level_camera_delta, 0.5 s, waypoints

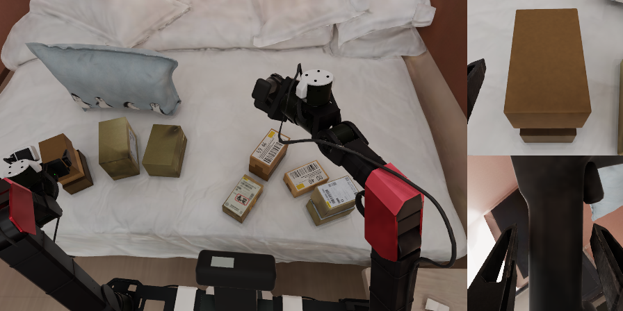R 82 488 499, -45 27 85, -40 79 -47, 44. L -579 690 416, -42 33 84, 90 1 45, 100. Camera 919, -2 85 52, 100 2 0

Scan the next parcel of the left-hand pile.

R500500500500500500456 L485498503502497499501
